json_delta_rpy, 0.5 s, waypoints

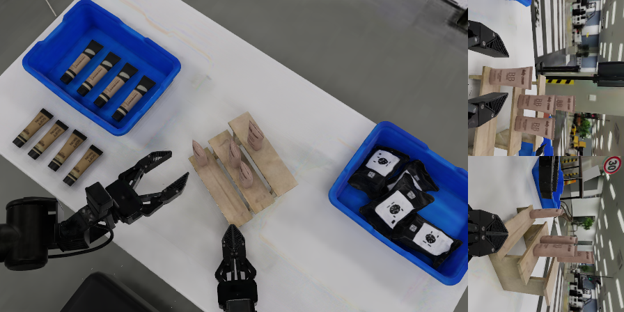R 416 -75 57, 76 63 -19, 64 -77 0, 0. L 457 100 103, 95 -26 -19, -26 -97 0, 56. Camera 309 -149 1027, 24 17 -96, 58 -81 0

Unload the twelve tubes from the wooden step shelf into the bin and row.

{"right": {"position": {"x": -2.4, "y": -1.7, "z": -8.0}, "rotation": {"roll": -0.6, "pitch": 1.2, "yaw": -0.1}}, "left": {"position": {"x": 47.5, "y": -16.8, "z": -19.6}, "rotation": {"roll": 0.0, "pitch": -1.0, "yaw": -0.2}}}
